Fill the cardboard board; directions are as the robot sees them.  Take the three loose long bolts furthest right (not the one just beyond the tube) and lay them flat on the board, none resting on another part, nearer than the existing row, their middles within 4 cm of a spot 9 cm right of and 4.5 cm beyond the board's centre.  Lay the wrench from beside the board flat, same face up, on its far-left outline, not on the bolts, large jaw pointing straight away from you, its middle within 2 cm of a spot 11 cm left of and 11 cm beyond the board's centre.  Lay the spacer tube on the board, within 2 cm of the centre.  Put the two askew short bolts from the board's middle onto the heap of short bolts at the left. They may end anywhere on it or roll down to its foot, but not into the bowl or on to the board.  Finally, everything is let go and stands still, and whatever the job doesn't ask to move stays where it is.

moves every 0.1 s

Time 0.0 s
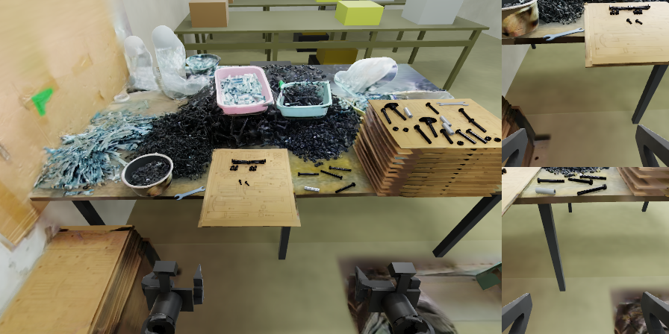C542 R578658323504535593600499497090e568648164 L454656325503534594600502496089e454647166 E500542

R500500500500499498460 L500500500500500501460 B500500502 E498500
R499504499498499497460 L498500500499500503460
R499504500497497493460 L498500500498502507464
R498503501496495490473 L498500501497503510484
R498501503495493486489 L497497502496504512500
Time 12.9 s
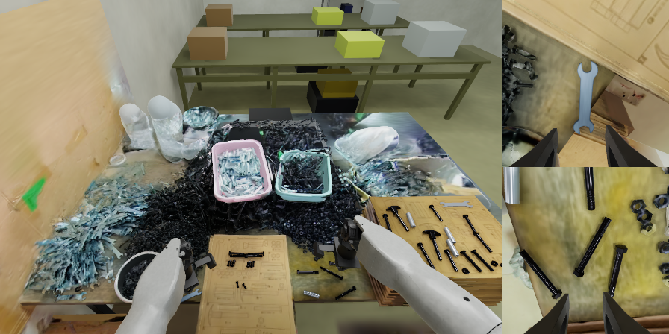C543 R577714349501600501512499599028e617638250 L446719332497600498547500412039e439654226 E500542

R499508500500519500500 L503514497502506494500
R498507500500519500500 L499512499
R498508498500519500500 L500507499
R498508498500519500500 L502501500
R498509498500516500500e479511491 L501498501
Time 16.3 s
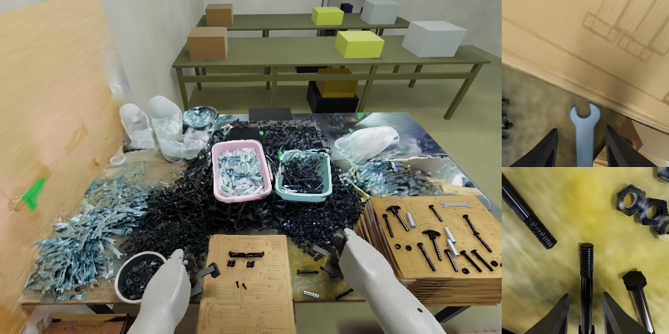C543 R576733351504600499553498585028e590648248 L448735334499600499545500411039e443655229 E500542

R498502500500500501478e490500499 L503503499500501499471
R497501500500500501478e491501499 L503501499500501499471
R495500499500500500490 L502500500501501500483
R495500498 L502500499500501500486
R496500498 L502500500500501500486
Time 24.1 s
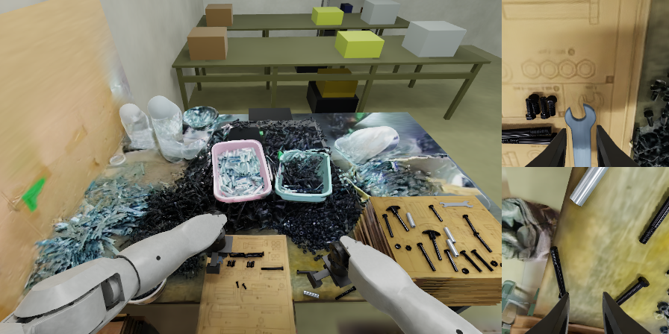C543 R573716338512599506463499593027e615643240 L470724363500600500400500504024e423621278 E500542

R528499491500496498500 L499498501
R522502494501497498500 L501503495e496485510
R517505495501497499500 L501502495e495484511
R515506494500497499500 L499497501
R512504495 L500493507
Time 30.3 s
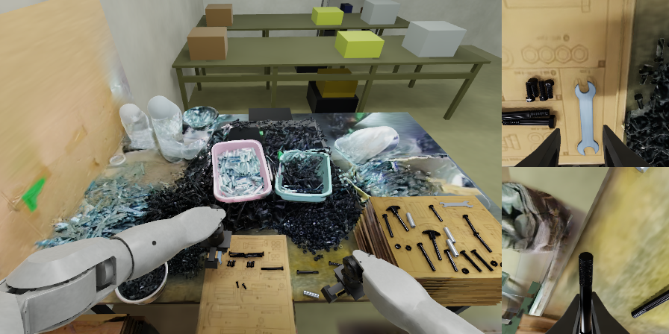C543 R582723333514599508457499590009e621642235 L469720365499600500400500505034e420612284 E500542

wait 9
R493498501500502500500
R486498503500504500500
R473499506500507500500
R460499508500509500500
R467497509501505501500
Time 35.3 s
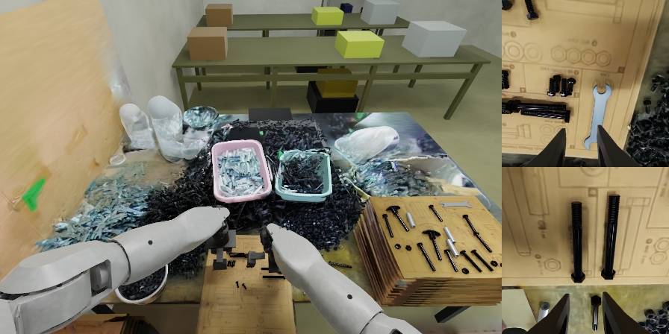C543 R528720349518598501502499600027e574645258 L475717361500600502400501491025e418613282 E500542

R541491508500503496500e518498499 L514500478499490500500
R539493508500503496500e516498499 L514499478499489500500
R539495507500503496500 L516497480499488499500
R525497503500501497500 L511498487499493499500
R526496504500502497500 L510499485500493500500
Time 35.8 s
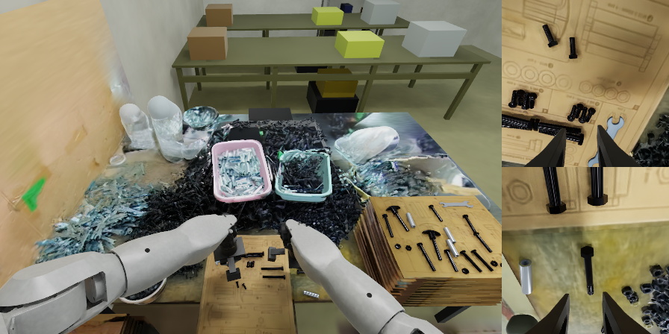C543 R546719352524597500507499600027e582645258 L481717353501600501403501474025e416616279 E500542

R531495506500502497500 L512497483500489501500
R538494507500502497500 L516497478499488500500
R528495505500502498500 L512499484499493499500
R530495505499503497500 L512500484499493499500
R532495506499502497500 L513499483500490500500
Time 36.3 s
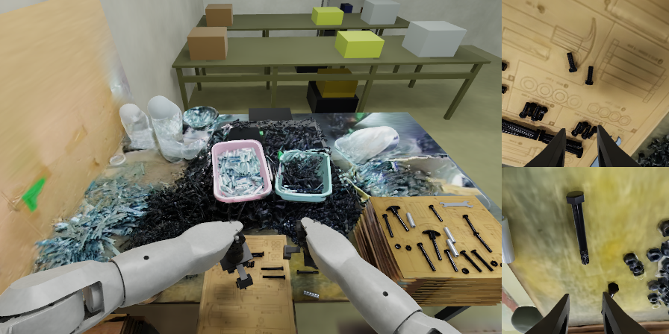C543 R560719353528596498510499600027e589644258 L487716347500600501409501458025e416618276 E500542

R537494507500502496500 L516499480500488500500
R525494506500502497500 L513500483499493499500
R530494507500502497500 L510505485498494500500
R532495507500502497500 L509508487499492500500
R533496507500502497500 L511508488500492500500
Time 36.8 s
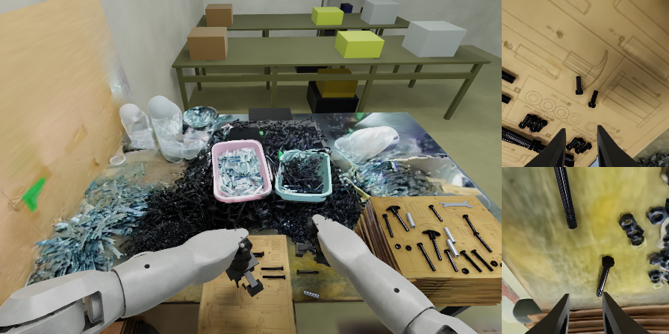C543 R572718355532595497512500599027e593642259 L491717341500600501417500445025e416621273 E500542

R527497505500502498500 L510507488499495500500
R521500505500502498500 L506506493
R516503504 L503506497
R514503504 L502506498
R511502503500501499500 L500505498
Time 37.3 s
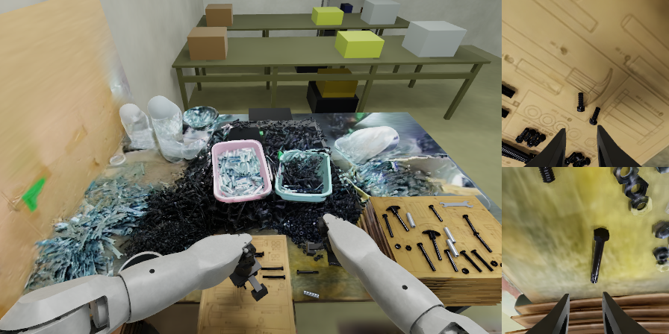C543 R581720356535594496514499599027e596641259 L493720339500600501419500442025e418623272 E500542

R508501503 L501504499
R505500503 L501503498
R502501503 L501501498
R501503502
R501504502
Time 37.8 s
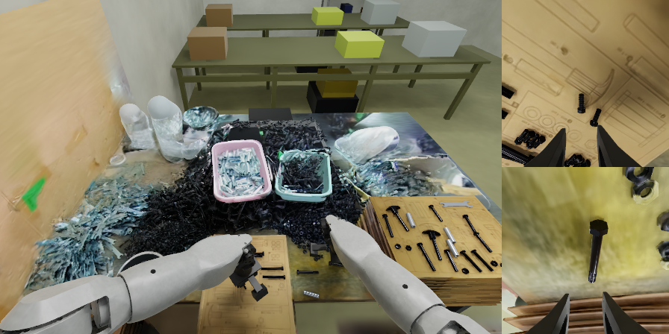C543 R585722357537593496514499599027e596641260 L493721339500600500419500442025e418624272 E500542

R499504501
R497502501
R497499502
R498497502e502496504
R499497502
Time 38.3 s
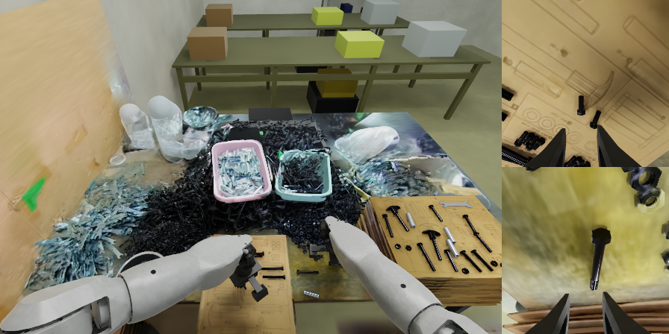C543 R583724357535593495514500599027e595641260 L494721338500600500419500442025e418624272 E500542

R500496503
R500496502
R500497501
R501498501
hold
R499498501
hold
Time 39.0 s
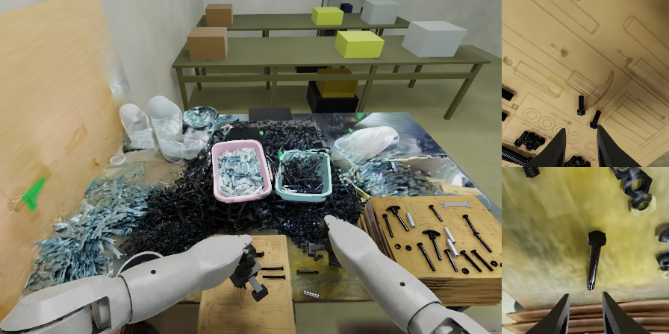C543 R583723357535593496514499599027e595641261 L494721338500600500419500442025e419624272 E500542

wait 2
R499502502500501500500 L502504499
R496505506500502500500 L503509497
R496512506500503500500 L503516496
R492515505500504500500 L502522495
R493514501 L501520496
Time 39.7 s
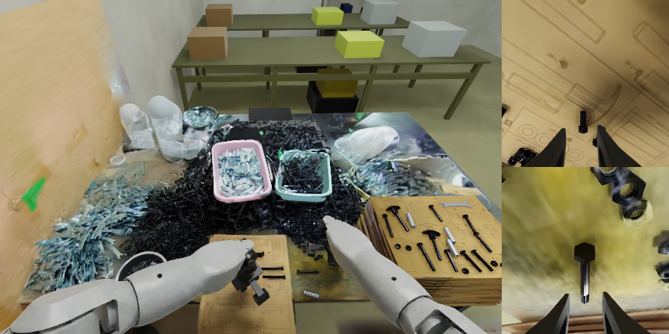C543 R584728359537593494518499598027e590640264 L495727337500600500419500441025e421626272 E500542

R495512500 L500516498
R498508499 L500510500
R499505500 L500506501
R499504500 L500504501
R498504500 L500505501
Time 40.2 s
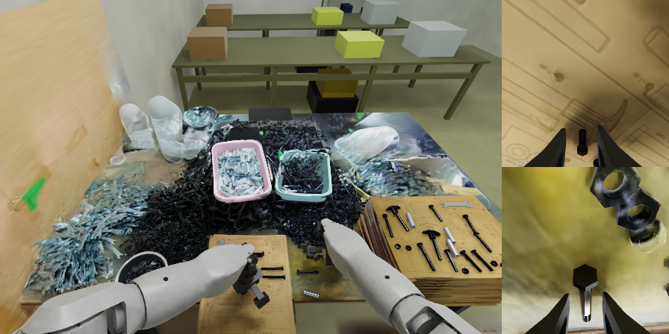C543 R584732359537593494519499598027e587640265 L495732337500600500419500441025e424628271 E500542

R497502500500500501479 L499503500500501500474
R498500500500500501479 L499501499500501500474
R499499501500499500490 L500500500501501499488
L500500500501500499495
L500500500500500499495
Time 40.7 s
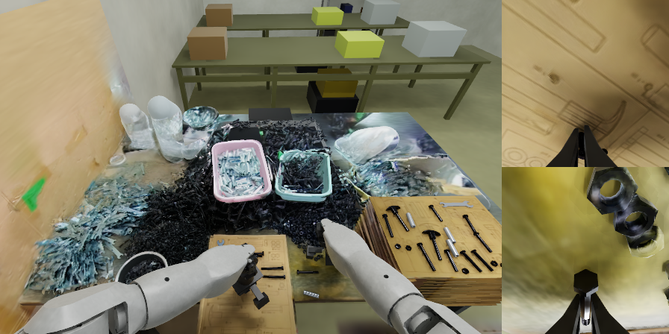C543 R583733360536593494519499598009e586640265 L495733337499600500419500442005e424628271 E500542

L500500500500500499495
R499493500 L501493500
R499487500 L500488500
R501477500 L500477500
R502470501 L497469501
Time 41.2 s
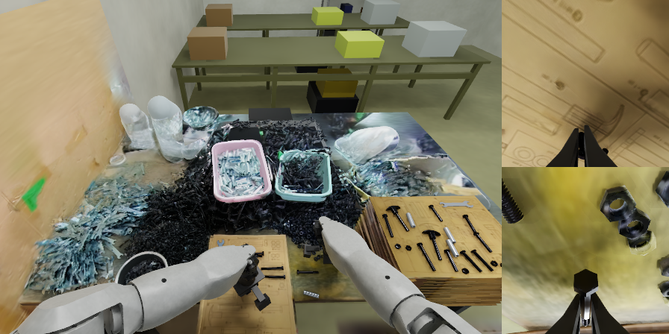C543 R580728359535594493518501598009e588640265 L496730335501600500418501443005e422627271 E500542

R508473501 L496472501
R508480501 L496476505
R505489501 L497485504
R503495500 L498492501
R502498499 L498496501
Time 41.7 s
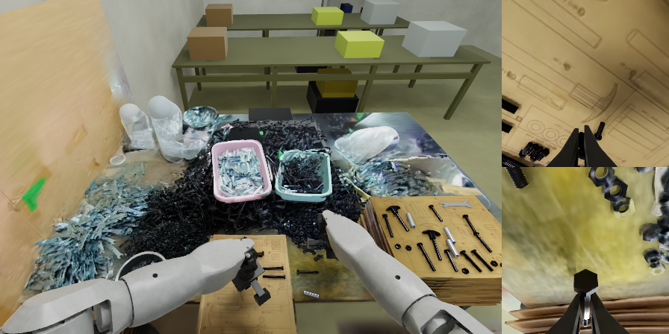C543 R582721360535593494518500598009e593639264 L496722336502600501418502443005e419625271 E500542

R502498499 L498496500
R502498500 L498497500
R503498500 L498497500
R502498500 L498497500
R502498500 L499498500
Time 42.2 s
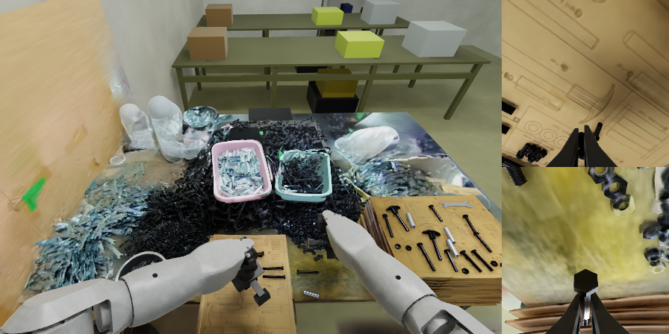C543 R582721360536593494518500598009e593639264 L496722336501600500418501443005e419625271 E500542

L499498500
hold
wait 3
R493499500 L494498503
R486499500500499501500 L488498507
R473499500500497501500 L476498514
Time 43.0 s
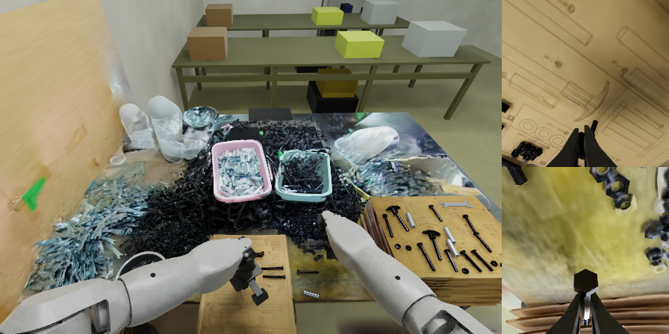C543 R581721359536593494518499598009e592640264 L493722336501600499418500443005e418624271 E500542

R463499500500496500500 L468497519
R468499499500497501500 L474497516
R466497501500496502500 L473497517
R466497502500496501500 L473497517
R463497503500496500500 L469497519
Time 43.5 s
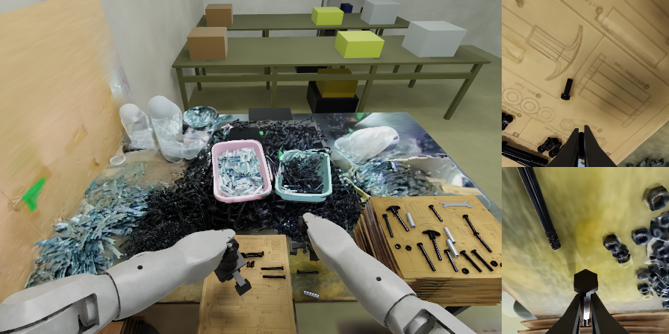C543 R566721359536593496511500599009e585640265 L480722343501600499418500443005e414621272 E500542

R460497503500496500500 L466496521
R454497501500495501500 L461496523
R454497501500495501500 L462496522
R471497502500497501500 L477497515
R471496503500497501500 L478497514
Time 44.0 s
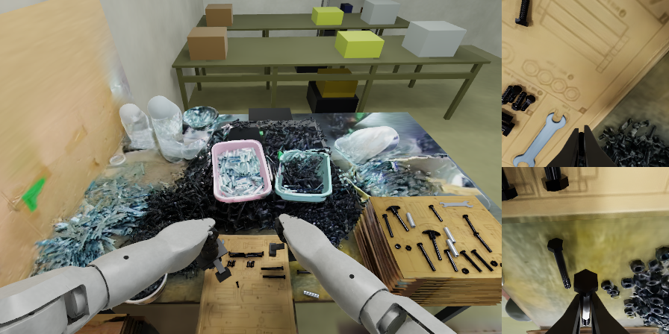C543 R547721359535594498504500600009e574640267 L464721352500600499418499442005e410618272 E500542

R466497502500497500500 L474497516
R463498501500496500500 L468497520
R471497501 L476496516e500498501
R467498501 L475496516e500498501
R466499503 L472498516
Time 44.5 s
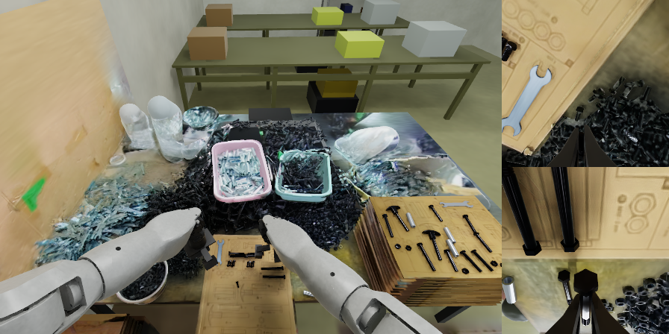C543 R535722359536593499501501600009e565638269 L453719361502600500418501442005e410616274 E500542

R462499503 L466499518
R470498501 L476499513
R475503500 L478499513
R479508502 L475499516
R479511501 L471498521
